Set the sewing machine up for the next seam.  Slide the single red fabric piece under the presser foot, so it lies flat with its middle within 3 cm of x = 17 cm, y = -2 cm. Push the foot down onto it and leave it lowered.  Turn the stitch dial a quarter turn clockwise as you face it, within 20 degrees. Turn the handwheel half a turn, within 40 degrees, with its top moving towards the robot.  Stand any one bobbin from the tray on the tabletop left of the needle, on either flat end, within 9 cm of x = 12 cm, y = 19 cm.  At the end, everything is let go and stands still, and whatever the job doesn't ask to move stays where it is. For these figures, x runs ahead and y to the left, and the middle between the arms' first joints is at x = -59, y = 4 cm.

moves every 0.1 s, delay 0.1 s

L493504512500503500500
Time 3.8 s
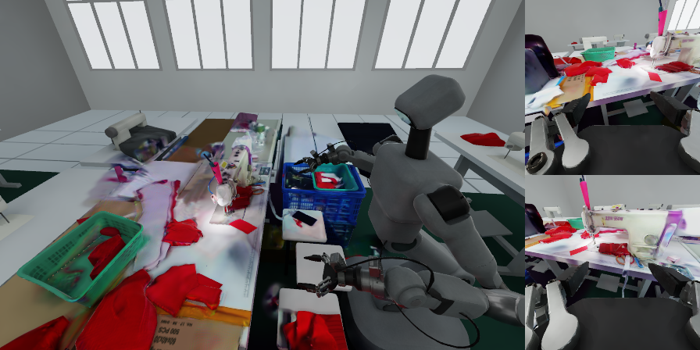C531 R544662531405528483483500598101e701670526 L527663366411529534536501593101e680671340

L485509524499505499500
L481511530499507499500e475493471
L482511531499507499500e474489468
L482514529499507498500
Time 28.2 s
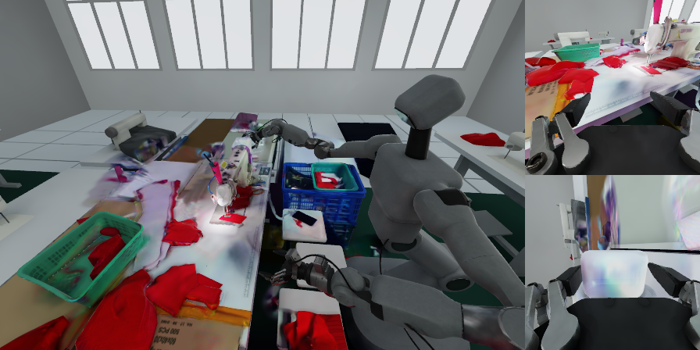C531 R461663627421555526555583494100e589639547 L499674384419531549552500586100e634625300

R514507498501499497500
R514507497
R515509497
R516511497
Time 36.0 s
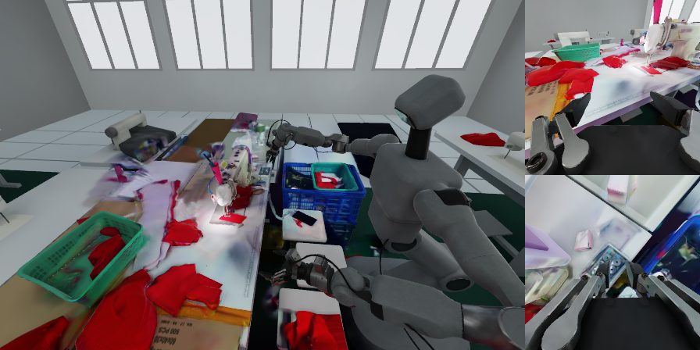C531 R507687597471590532584508554029e619639567 L499674384419531549552500586100e634625300

R502503495503497497500e501485506
R503504496502498496500e501481507
R504502499503498496500
R501501499
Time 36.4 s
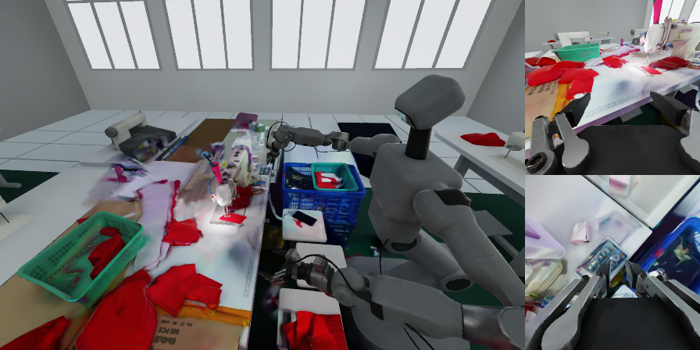C531 R508689594475591534582501557028e619636568 L499674384419531549552500586100e634625300

hold
hold
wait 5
R497510503
R493520506
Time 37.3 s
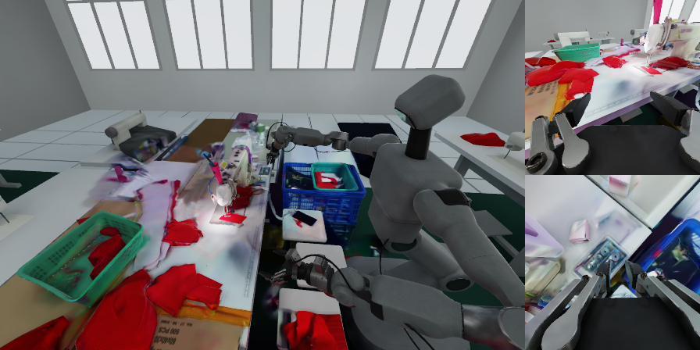C531 R508689595475590535582500558028e618635568 L499674384419531549552500586100e634625300

R495525506
R497524506499502499500e496493501
R498517505e498489503
R500510506
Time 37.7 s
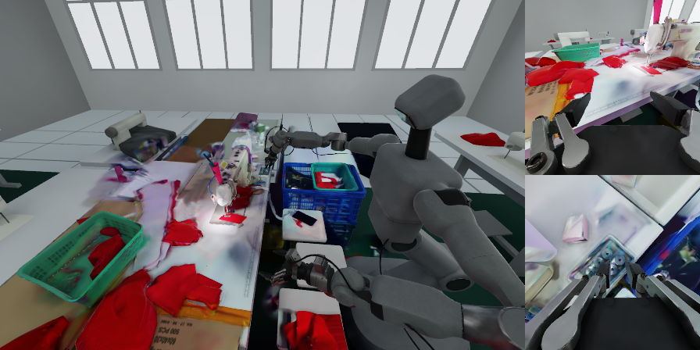C531 R505698596476591534582500558028e616635567 L499674384419531549552500586100e634625300

R500508504
R500509503
R501507502e501494502
R501504501e502493503
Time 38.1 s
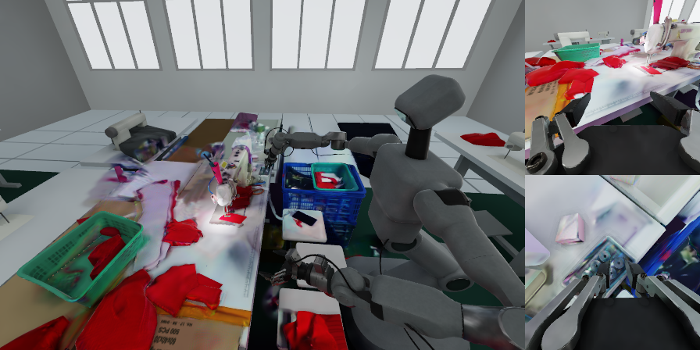C531 R505701597476591535582500557028e616634567 L499674384419531549552500586100e634625300

R501499503500500500479
R500500501500500501479
R501500501500500501485
R501501501500500500489
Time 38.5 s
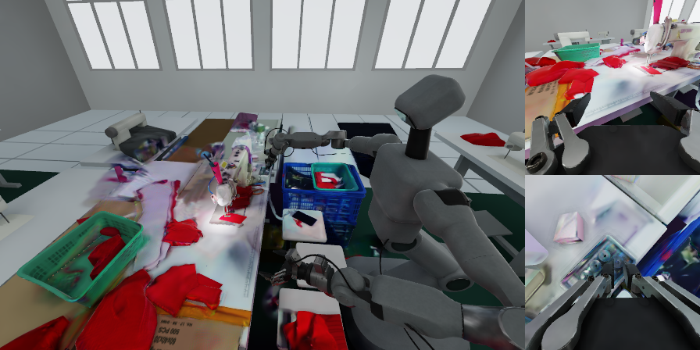C531 R505701597476591535582500557018e616632568 L499674384419531549552500586100e634625300

R500501500500500500489
R500501500500500500489
R501490497
R501480495
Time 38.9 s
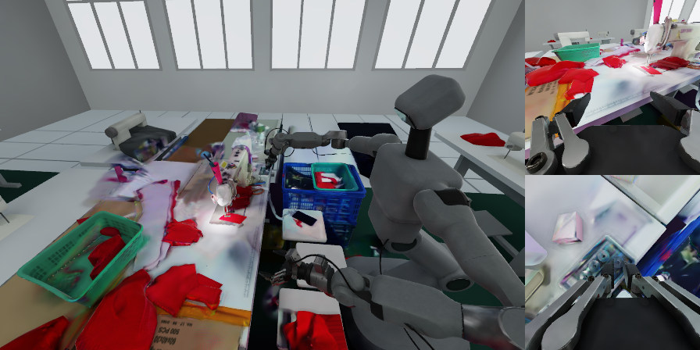C531 R506701597476591535582500557018e616632568 L499674384419531549552500586100e634625300

R500473495
R500471495
R500482497e501487504
R498492499e500490503
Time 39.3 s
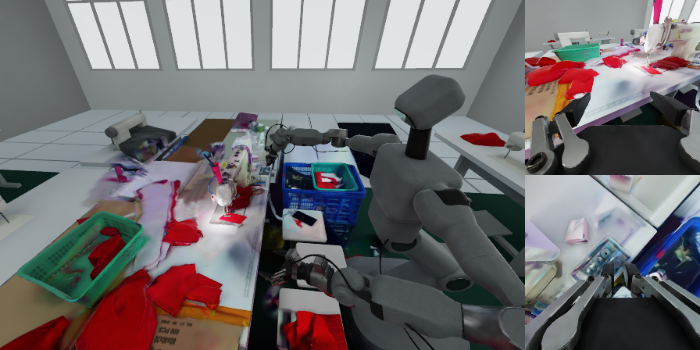C531 R506691595476591534582500557018e617630569 L499674384419531549552500586100e634625300

R500499502
hold
hold
R496499487500498500490
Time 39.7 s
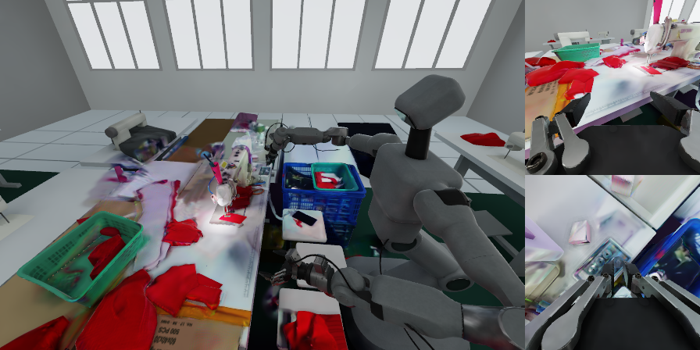C531 R506691595476591535582500557018e616628569 L499674384419531549552500586100e634625300

R492499473500496500490
R488500463500494500490
R488500462500494500490
R489500464500495500490e491492498
